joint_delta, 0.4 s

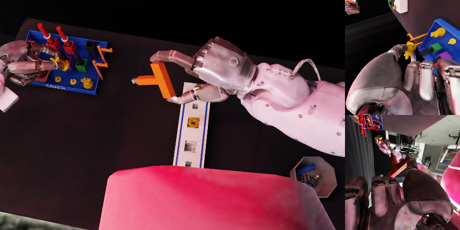R joints 99 -34 -27 90 -77 -44 28, 431 79 279, 3 87 -50, -58 -39 -72, 73, tips -61 -48 201, -61 -137 202, -28 -75 101, -8 -76 93, 11 -84 84. L joints 47 -69 35 74 -42 17 -4, 505 367 150, 18 -86 -48, 71 46 -54, 16, tips -45 83 193, -45 108 192, -28 79 96, -7 80 91, 13 87 82. Camera 172 37 790, 34 4 -94, 13 -99 0

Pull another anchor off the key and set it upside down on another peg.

R500500500500500500500457t500500500i500500500 L566528382530362377377484r500500500
